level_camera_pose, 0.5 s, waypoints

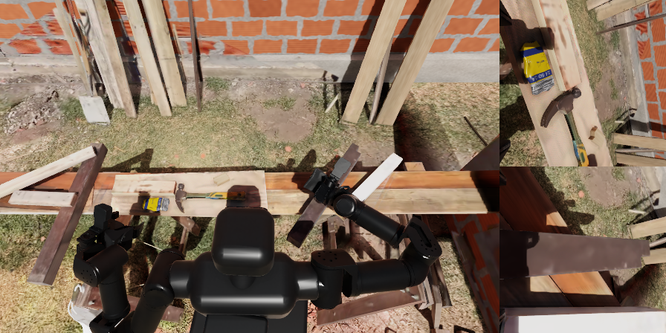R 320 1087 622, 30 79 53, 80 10 -60, 105. L -470 1015 446, 29 58 76, 92 3 -38, 105. Camera 1210, -2 83 55, 100 2 0
R580772406530579553580510440105 L382754362529558576592503462105

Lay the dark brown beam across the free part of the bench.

R584791411530586540579500439105
